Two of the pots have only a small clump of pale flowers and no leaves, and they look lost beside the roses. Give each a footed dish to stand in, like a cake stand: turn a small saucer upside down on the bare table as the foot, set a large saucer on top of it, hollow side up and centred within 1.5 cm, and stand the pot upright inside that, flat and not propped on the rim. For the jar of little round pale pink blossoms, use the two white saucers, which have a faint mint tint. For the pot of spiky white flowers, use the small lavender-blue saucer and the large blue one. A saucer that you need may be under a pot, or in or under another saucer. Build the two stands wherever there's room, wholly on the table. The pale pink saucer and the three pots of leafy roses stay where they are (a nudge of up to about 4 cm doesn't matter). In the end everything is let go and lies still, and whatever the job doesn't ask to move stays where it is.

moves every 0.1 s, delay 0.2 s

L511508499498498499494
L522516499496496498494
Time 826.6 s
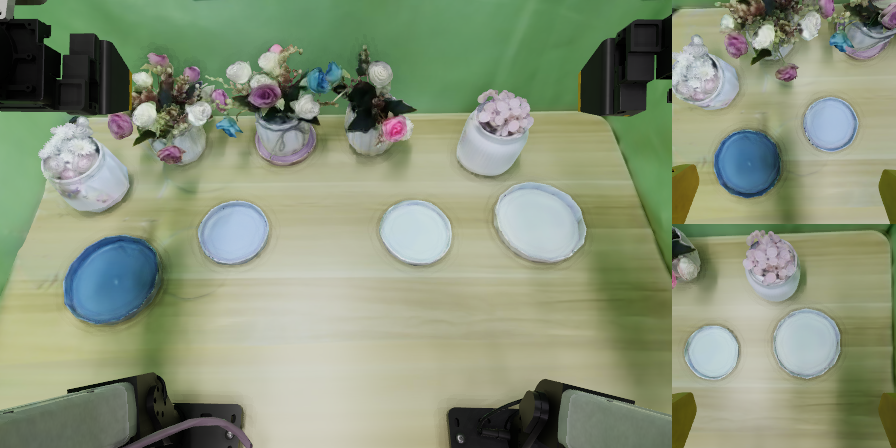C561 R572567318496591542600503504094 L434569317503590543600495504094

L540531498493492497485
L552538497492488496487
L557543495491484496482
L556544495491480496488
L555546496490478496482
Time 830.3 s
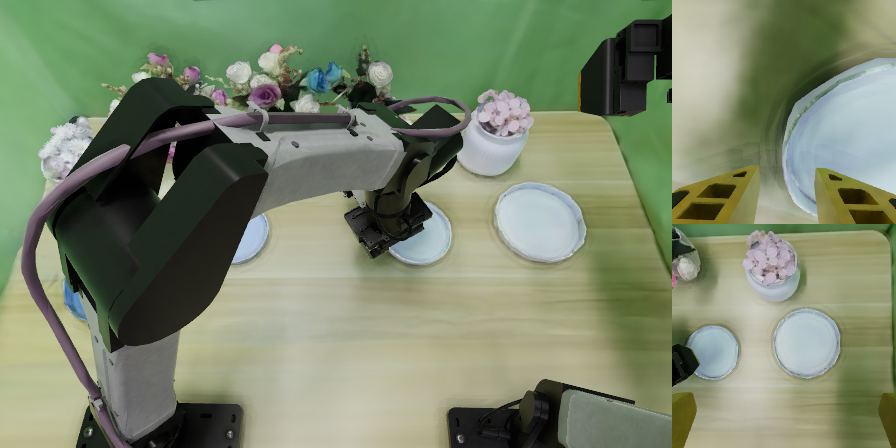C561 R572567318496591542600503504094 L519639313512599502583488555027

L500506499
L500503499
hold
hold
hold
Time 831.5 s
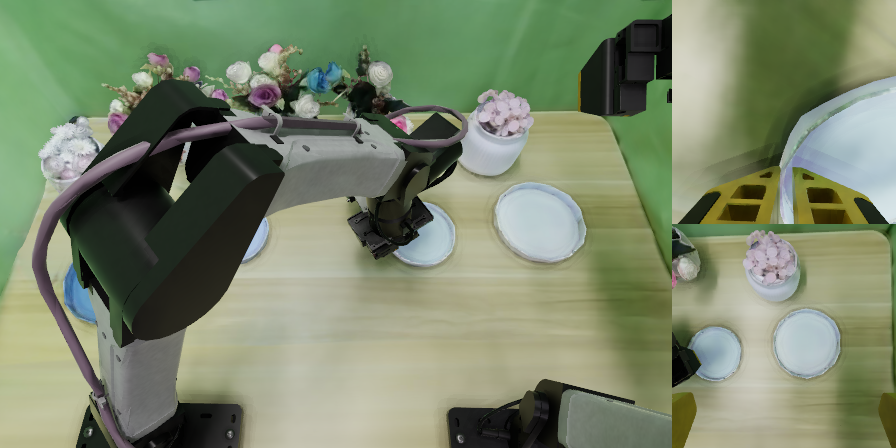C561 R572567318496591542600503504094 L521641314515599504582486556004

L496497498
L496491498
L497476499501501499497
L499463501504501494497
L501458503506501491498
L505455506508500489498
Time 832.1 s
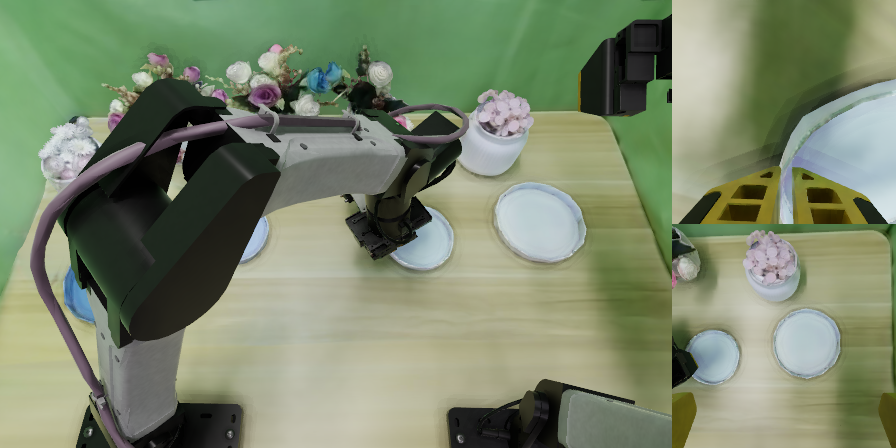C561 R572567318496591542600503504094 L519639312512599500582490556003

L508461507508500490498
L508469508507499491498
L507476507505499493498
L506478507505499493498
L507477508505499493498
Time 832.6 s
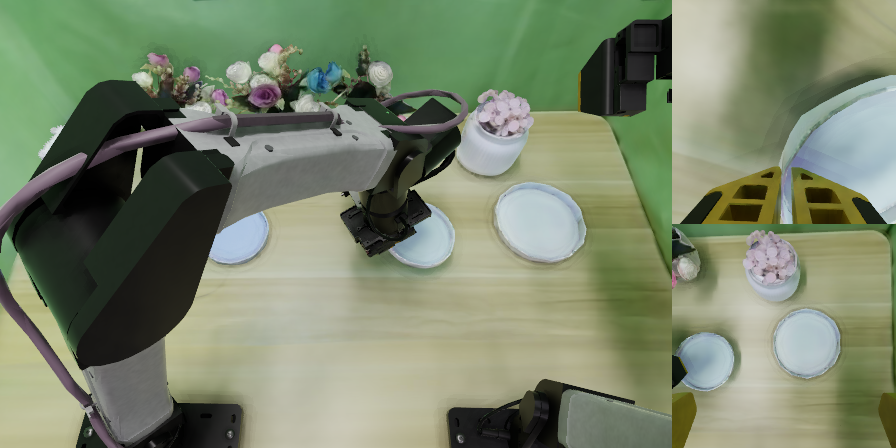C561 R572567318496591542600503504094 L518633311516599502583485554003

L507477508505499493498
L506479508505499494498
L505485507504499496498
L503492505502499498498
L503496505
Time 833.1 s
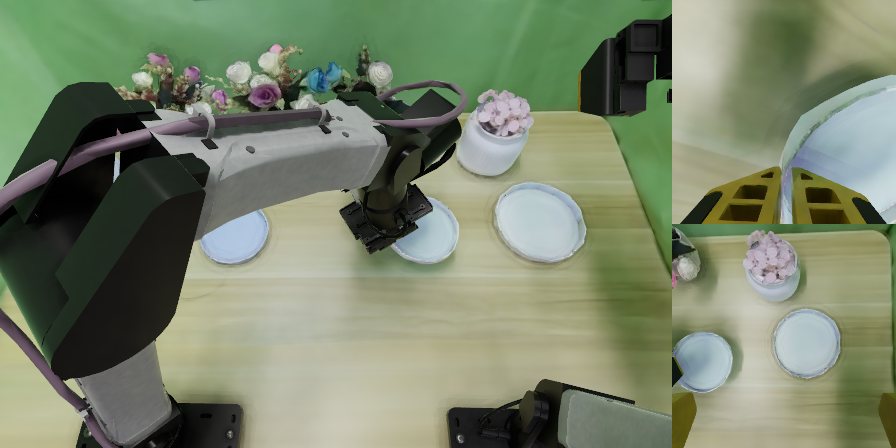C561 R572567318496591542600503504094 L519629311520598505582481554003

L503497504
L503497504
L504497503
L503498503
L502499501
hold
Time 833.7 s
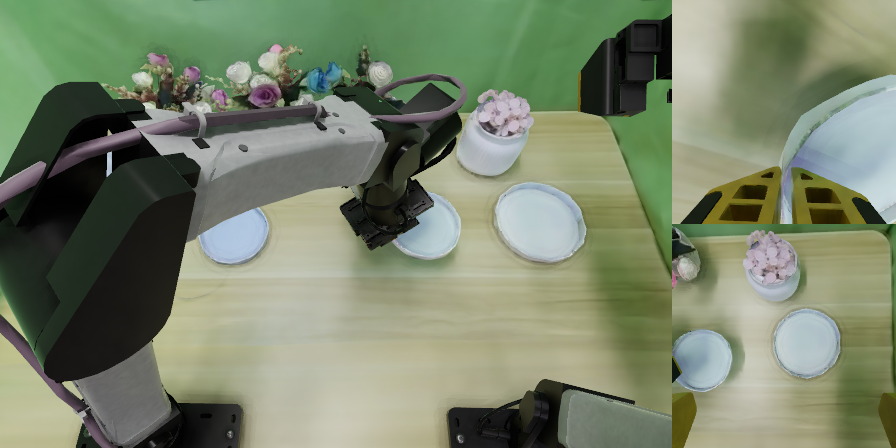C561 R572567318496591542600503504094 L520628312521598506581479554003

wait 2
L498498501503504500498
L494496501507507500498
L488490502513514500498
L478487500518520502498
R494504498501497503500 L472487499522523504498
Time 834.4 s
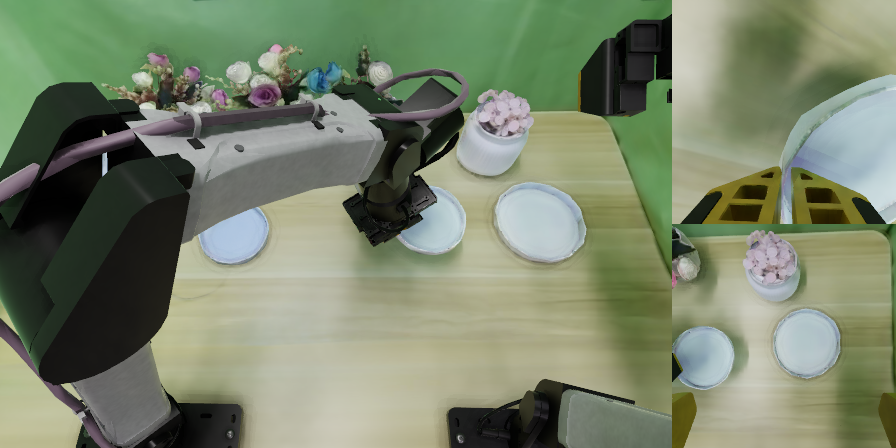C561 R572567318496591542600503504094 L520625314525596511583473549002

R487507496503495505500 L470489500523525506498
R473513493506489511489 L468491501523525508498
R462514489510485516489 L468493502524526509498
R453515486512481519486 L469494502524526509498
R449516486512479521491 L469494501524526509498
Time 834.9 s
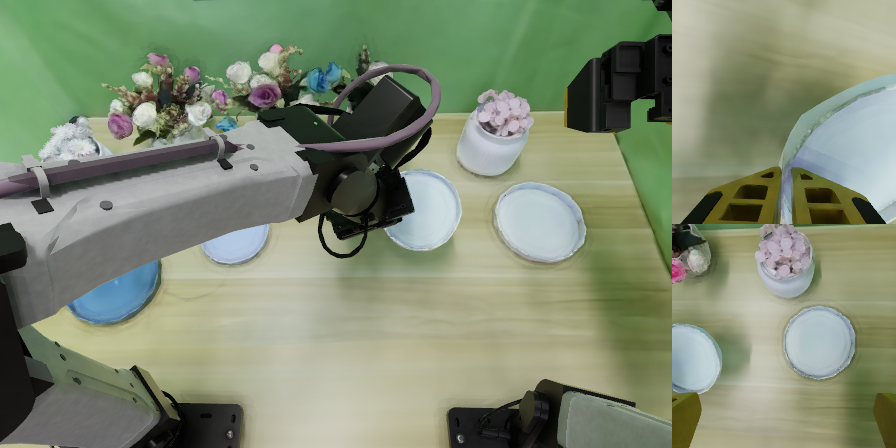C561 R567573316486589543599511511084 L512617315534588533590459514002

R448516486512478522488 L470494500524526509498
R447516486512477523492 L472495498523527509498
R446515485512477523488 L474495497523527509499
R445514484512477523491 L477497495522528509499
R445514483511477523490 L479498494522529508499
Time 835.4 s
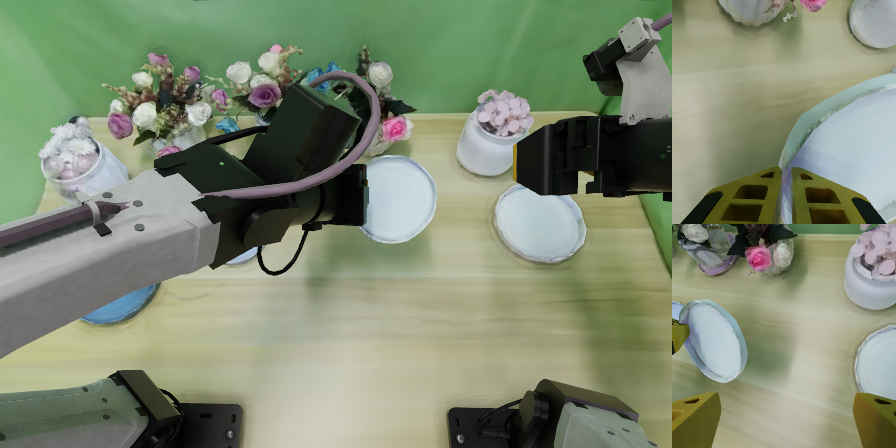C561 R550585312454575548588531536064 L501610318544574551590464475002

R446514482510477524494 L481498493522530508499
R447515480509477524500 L483498492521530508499
R448515478508478524500 L485497491521531507499
R457510479505482521500 L490500490518528506499
R466507481501485518500 L495504488514525505499
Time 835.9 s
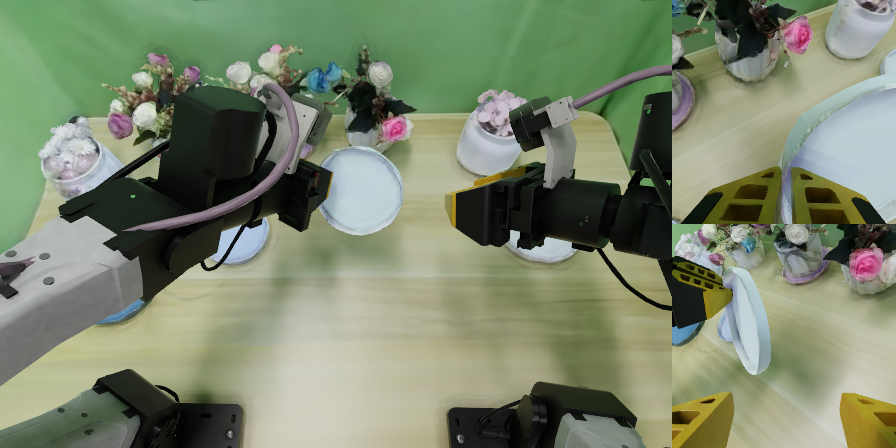C561 R531595309425551542564540565054 L490603321556559558580482442002

R480501486498491512500 L501509487508518504499
R488498489496494508500 L503512488503513503499
R493495493498496505500 L503513489501508502499
R495495495500497503500 L502513491499505502499
R496496496500497503500 L501514492499504502499
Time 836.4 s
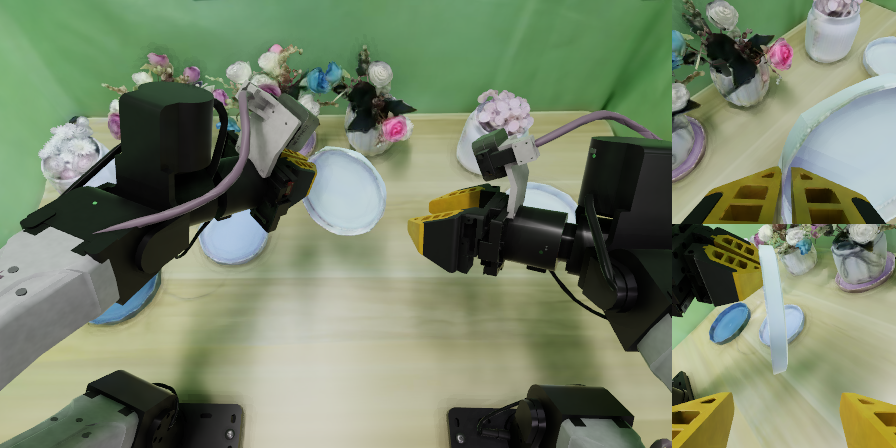C561 R523598306415540534551548571054 L488601321564553555568493427002

R496496496500498502500 L500514493498503502499
R496496497 L500511494498503501499
R498497498 L500506496
L500504498
L500502499
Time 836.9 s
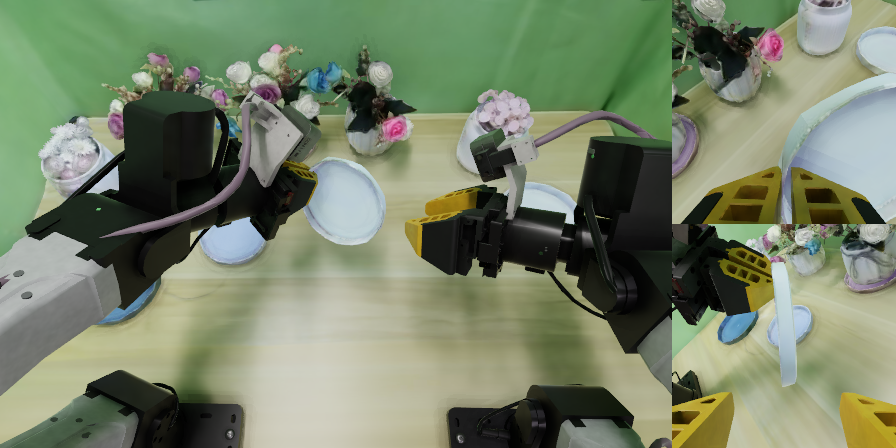C561 R522597305414538533549549572054 L489603319566554552566493425002

hold
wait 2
R496503502501499500500
R492506504502497501500
R484512507501496501500
R479517508499495501500
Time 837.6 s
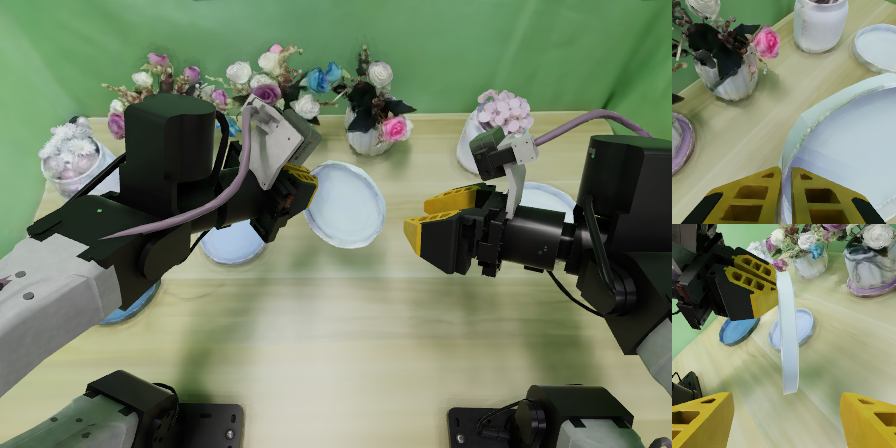C561 R521596305413536533547545576054 L489604319566555552565493425002

R475521510496498501500
R475521511495501500500
R480518511493503499500
R487515511493505498500
R494512509495505498460
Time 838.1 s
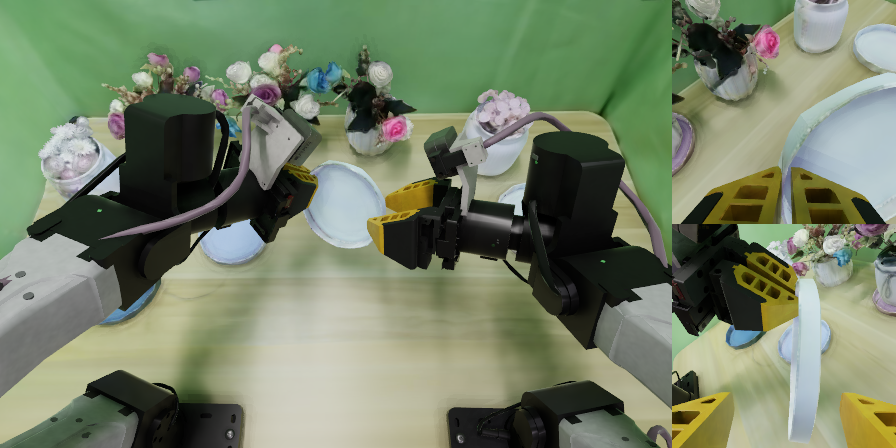C561 R509601308409533525538545581054 L489604319566555552565493425002

R499508507497505498460
R501507505498504498468
R499504500498501499485
R499503499498500500489
R499503499499500500489
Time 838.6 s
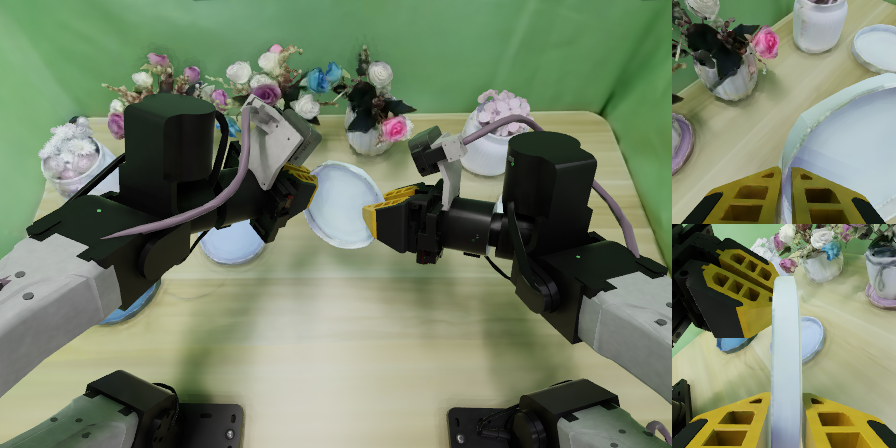C561 R508603311411535529543546578012 L489604319566554552565492425002

R499503499499500499489
R499503499
R499503499 L500501501500499500523
R499503499 L500500501500499500523
L500500501500500500514
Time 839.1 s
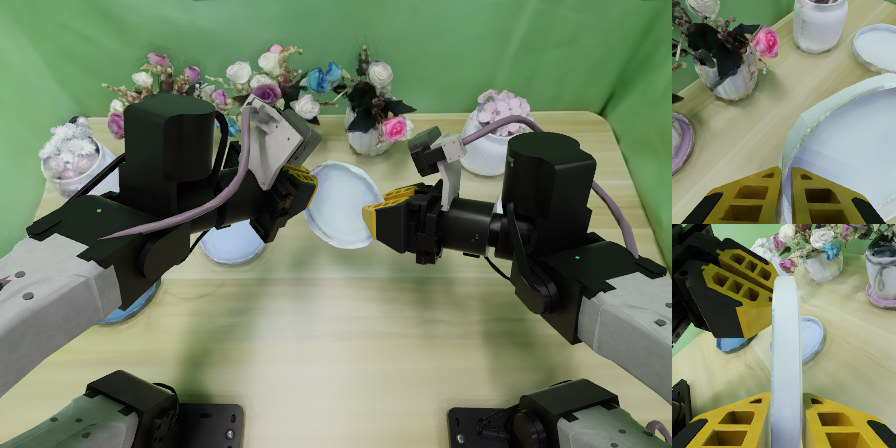C561 R508604311411535529543546577012 L488604319566555552565492425009

R502500502
R502499502 L496496496
R502499502 L491493492
R506502503507498494490 L480485485501500500500
R510505503513496488490 L474478481502500498500
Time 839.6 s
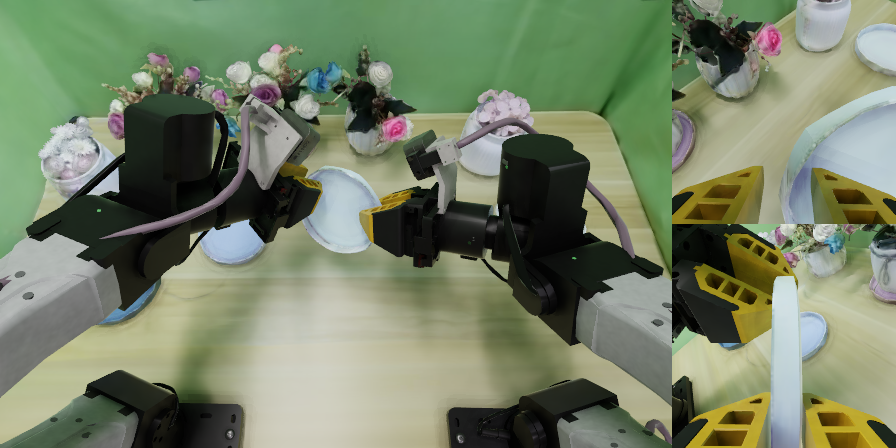C561 R507604310411536527543547577012 L487604318564556552567491426023

R516507505527491478490 L461478485503493493507
R521503510539487470490 L453482490503487488507
R524500514549483465490 L446493492500482485510
R526498516554481462490 L445502491495480483507
R528499517555480460490 L446502491495480481510
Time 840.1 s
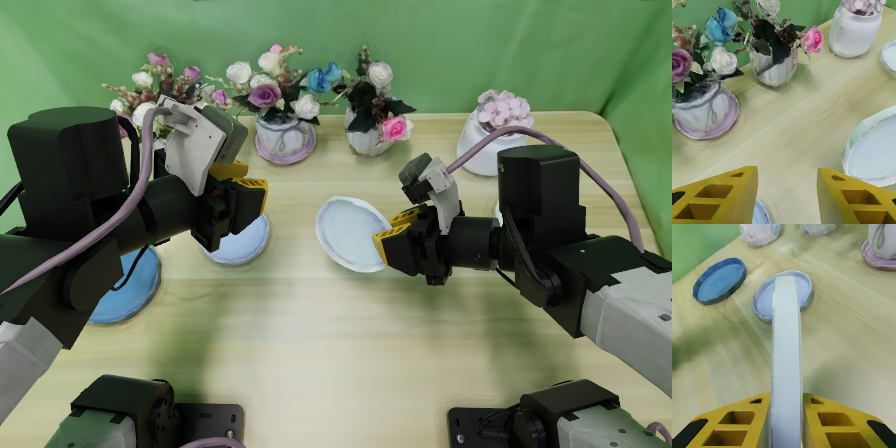C561 R515614307422557526541515590012 L464597314554548569582487445034

R529500517554480459490 L447501491496480479508
R530504516552480457490 L448499492497480479510
R531510512549482456490 L450499492497481478506
R533517508546483455490 L450499493498481478505
R533518508545484455490 L449500495498480478500
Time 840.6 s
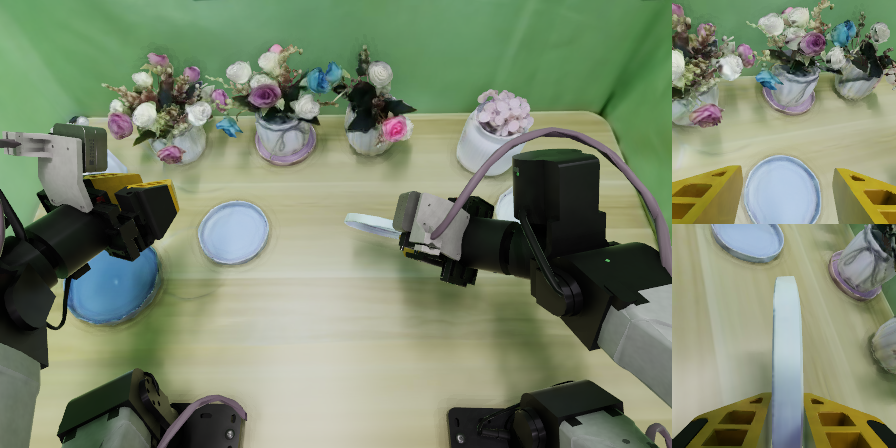C561 R523614311442566547512450586012 L439597313534541585592467479048

R528519507538486461490 L458498496499484481500
R524521506531489467490 L466495498500487485500
R517524505519493477490 L483492500502494491500
R511527503509496486490 L494488501503499496500
R508523502500499490514 L501487501504502498500
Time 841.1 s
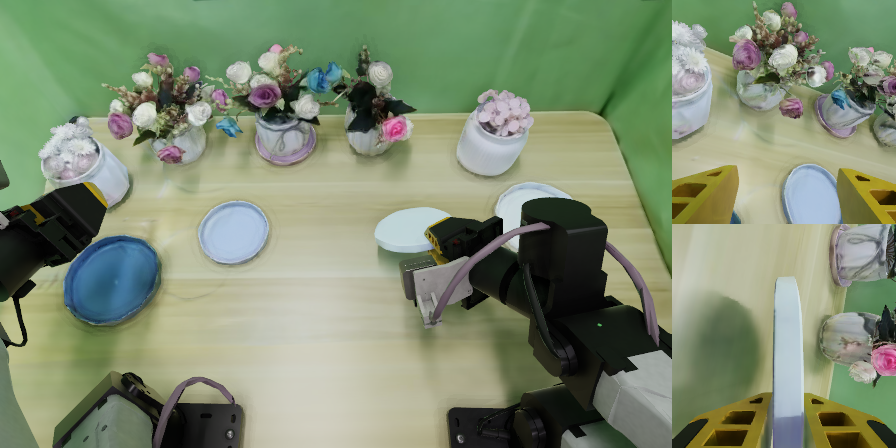C561 R530620312458559569471419551012 L422600311519540590584446506050

R506519500494500491513 L501487501504502500500
R505514501490501489524 L501488502503502500500
R505513503487501487515 L501488502503502500500
R504505508488500487519 L501489502503502501500
R504500510489500487512 L501493501
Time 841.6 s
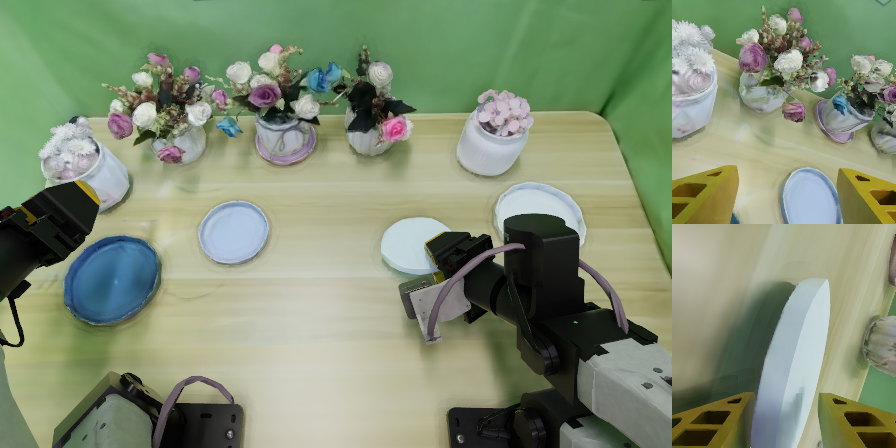C561 R532634309467574558460433563038 L422599311520538590583445505050

R507496503490500488512 L500497500
R510492499491500489507
R511484496494500491505
R510475497498500493500
R499467503502508498500
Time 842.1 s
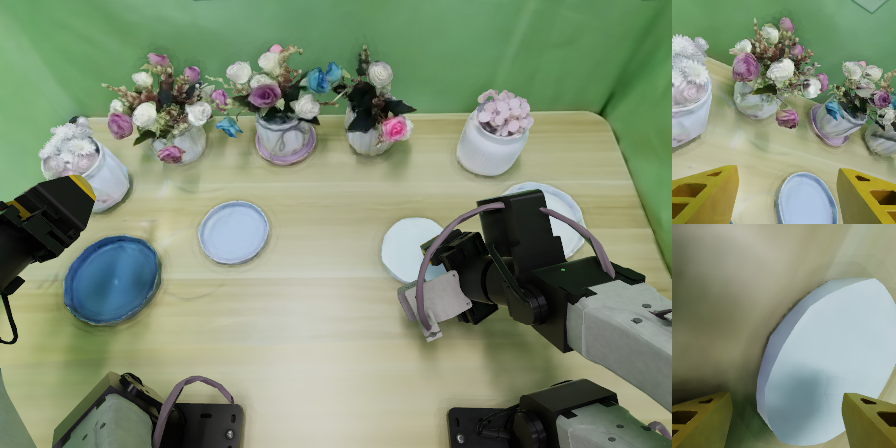C561 R536637304480591536450459576057 L422597311521537591583445503050

R489464508504516502500
R475473509501531506494
R467482508497543509494
R464487510495554512493
R464488512494560513500
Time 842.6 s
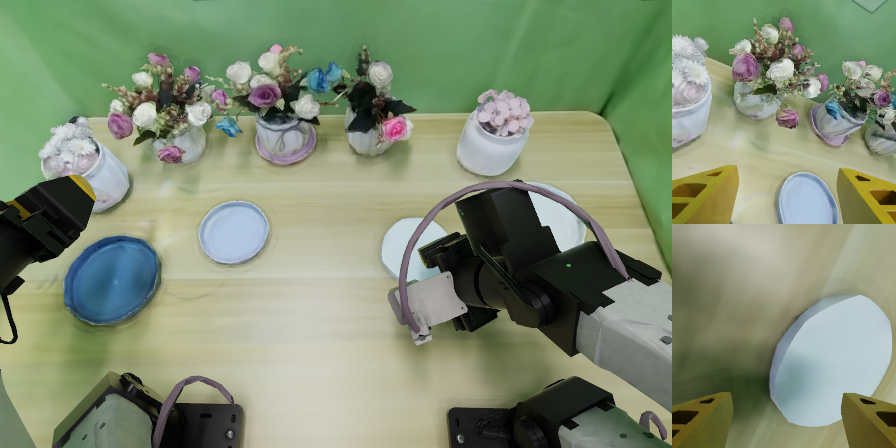C561 R529630301485593535462462584053 L422597311521537591584445503050

R463488514495563514494
R461485516496563514500
R461487517496563515494
R459488517497562515500
R457488517497561515494
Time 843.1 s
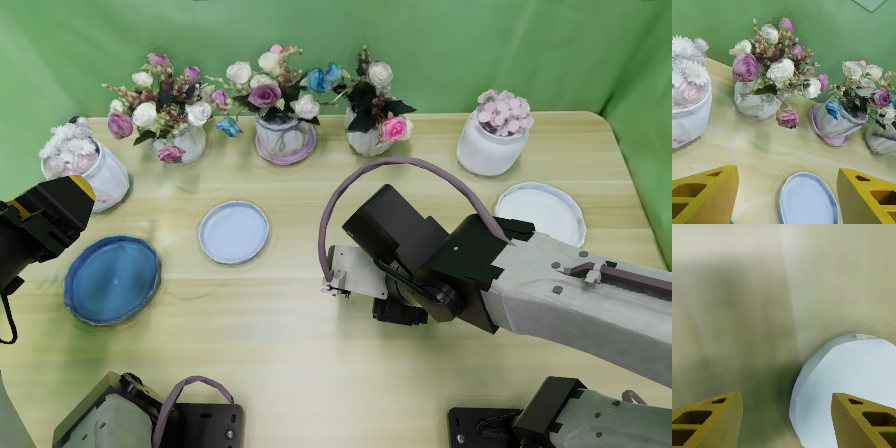C561 R515631300498596526526475593043 L422597311521537591584445503050

R456489518497560516495
R455489519497560516494
R455490519496559516500
R453491519496558516495
R453492519495557516500
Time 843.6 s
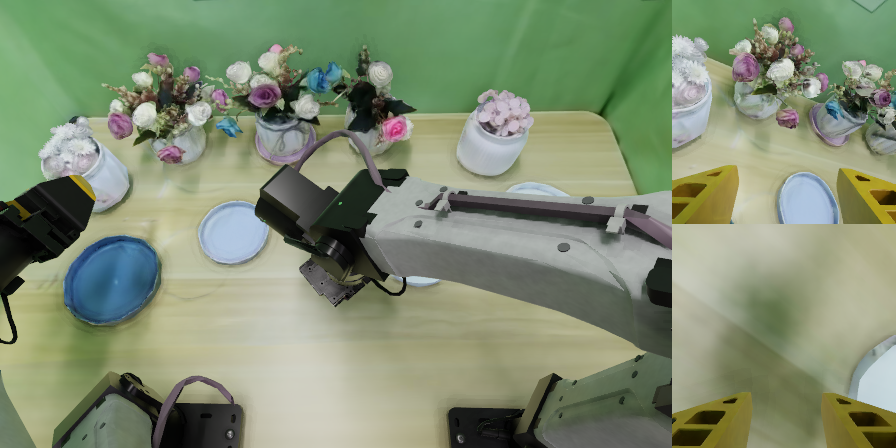C561 R501630303503599517583488554034 L422597311521537591584445503050

R452493519494556516500
R452494520494556516500
R453494522493555516500
R455495523493555515500
R457497523493553515500
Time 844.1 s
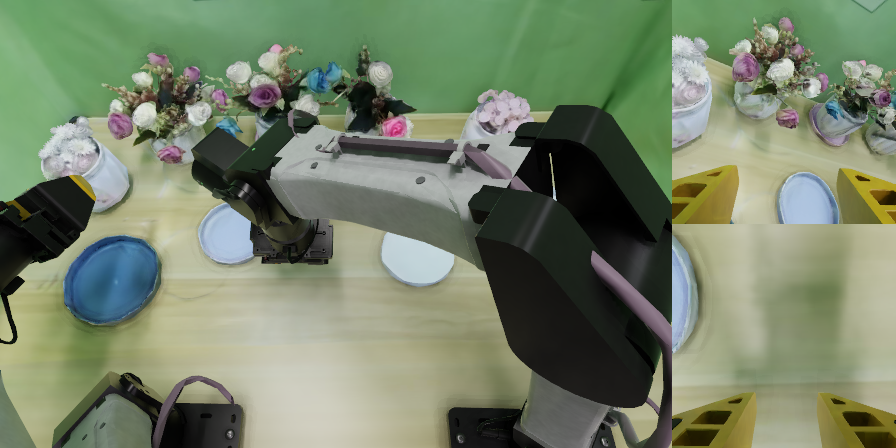C561 R483630308496600508599505489031 L422597311521537591584445503050

R460499523493552514500
R472508516494538510500
R483516510497525506500
R491513505499514503500
R494506506500508502500
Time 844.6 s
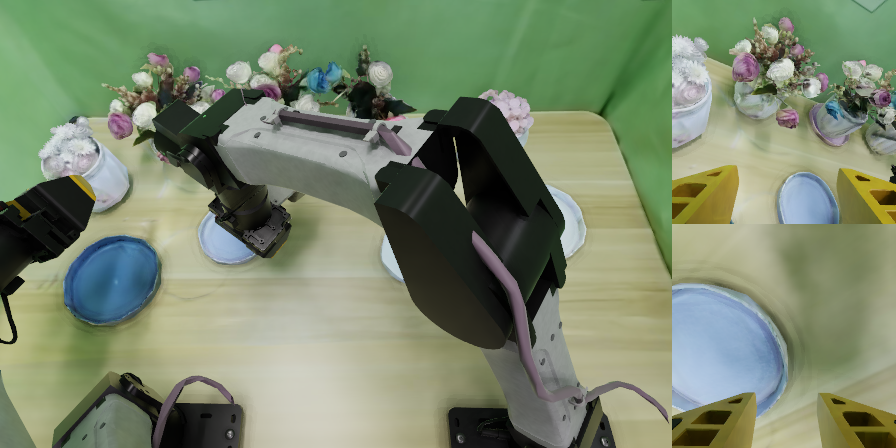C561 R468633312487599503579512440031 L422597311521537591584445503050

R498503505500505501500
R498502505
R498502505
R498502505
R498502505
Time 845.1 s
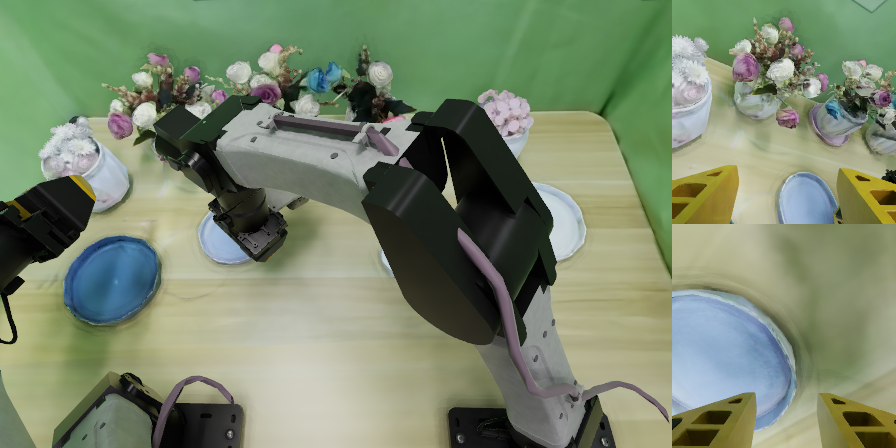C561 R467634312486599503575513436030 L422597311521537591584445503050

R498500505
R498498504
R499497504
R499497504
R499498503
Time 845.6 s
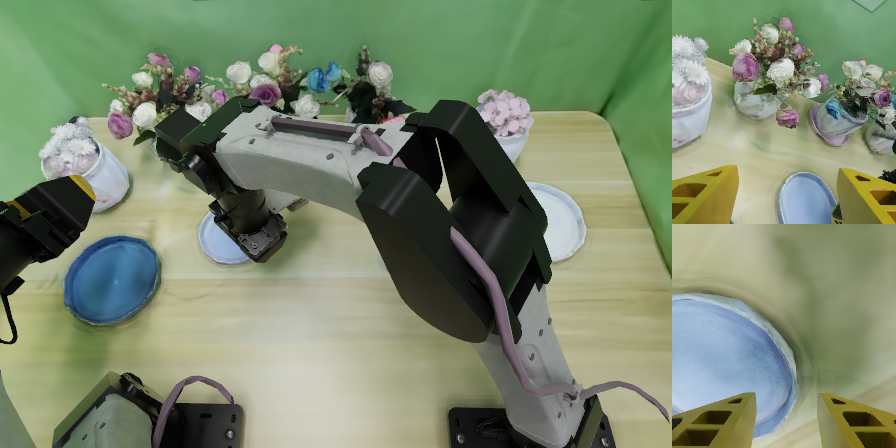C561 R467635312486599503575513435030 L422597311521537591584445503050

R499498502
hold
hold
hold
hold
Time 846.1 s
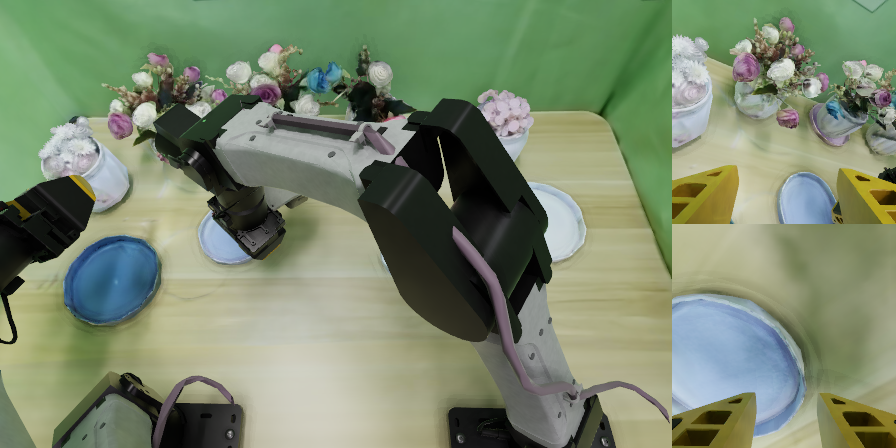C561 R466634313485599504574514435030 L422597311521537591584445503050

R501503497
R501505495
R500511491
R502516486
R506521486498500497500
R505523487498499497500
R504521488498499497500
R505520488498499497500
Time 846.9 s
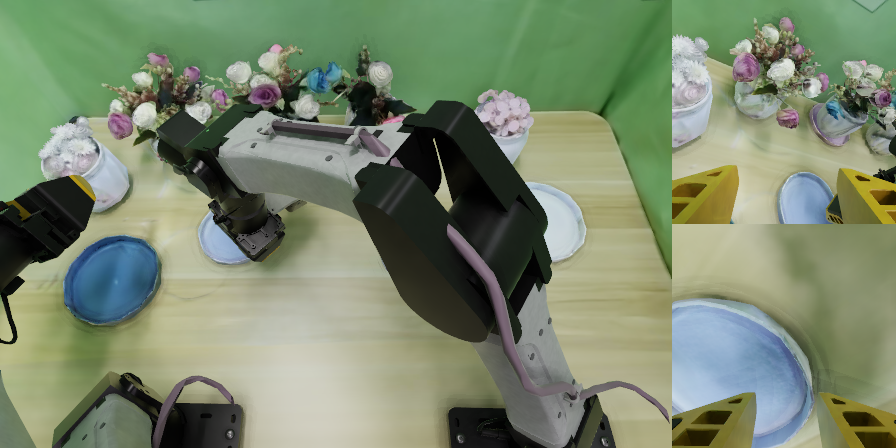C561 R465638313482598507573517434030 L422597311521537591584445503050

R506517488497499496500
R507516488497499496500
R506516488497499496500
R506516488497499496500
R506516488497499496500
R506516488497499496500
R506516488497499496470
R506516488497499496470
R506515489497499497491
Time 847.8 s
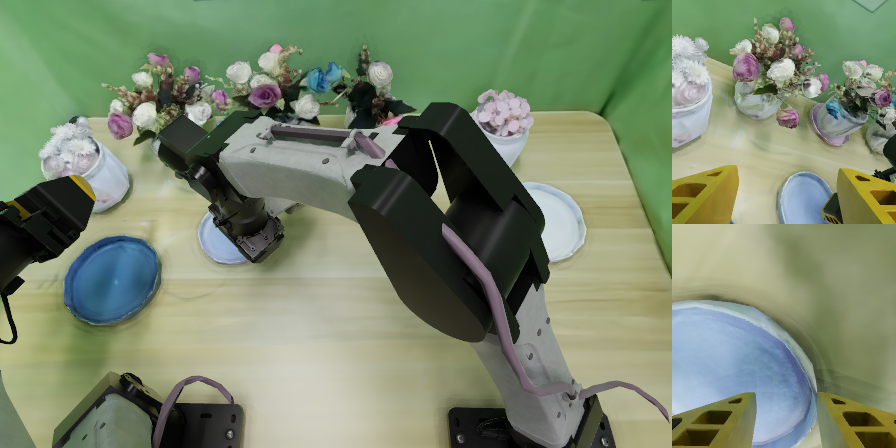C561 R465639313483598507573517434005 L422597311521537591584445503050

R506515490497499497500
R506514490497499497500
R506514490497499497500
R506508490497499497500
R506502490497499497500
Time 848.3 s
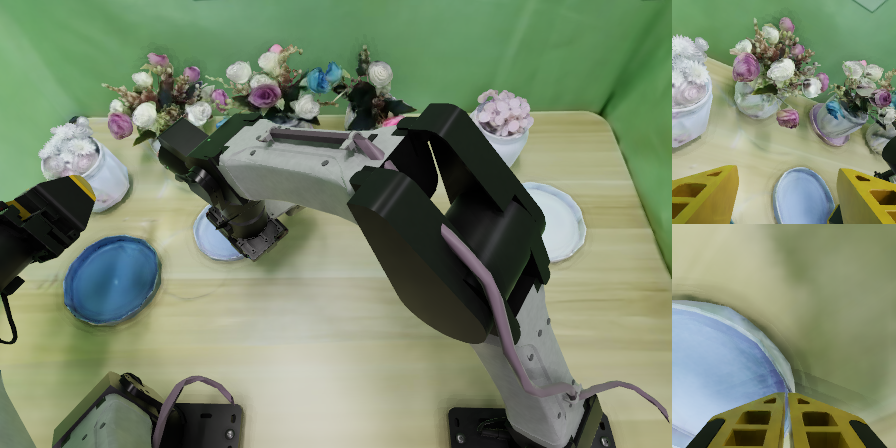C561 R465639313482598507573518434000 L422597311521537591584445503050

R505487491500499499500
R504472491502499502500
R504465492504499504500
R502458494506499507500
R499460498506499507500
R498467500505500506500
R498477499503500504500
R498480499503500503500
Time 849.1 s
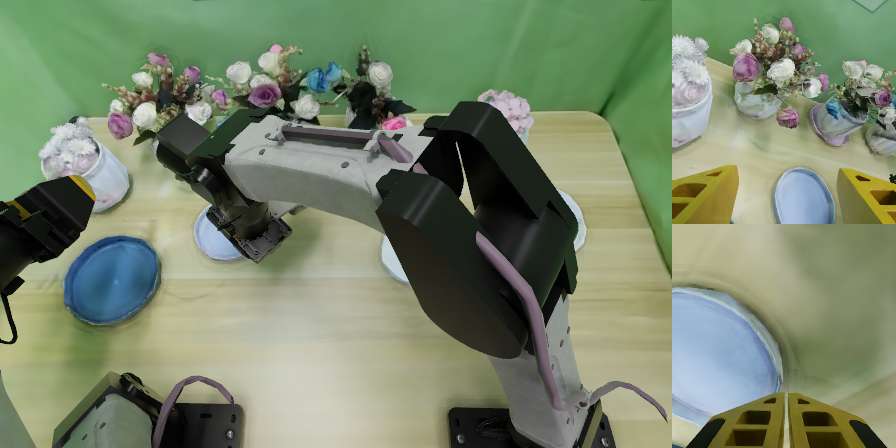C561 R467633311481598509573520435000 L422597311521537591584445503050

R498480499503499504500
R498480499503499504500
R499482499502499503500
R499487499
R500495499
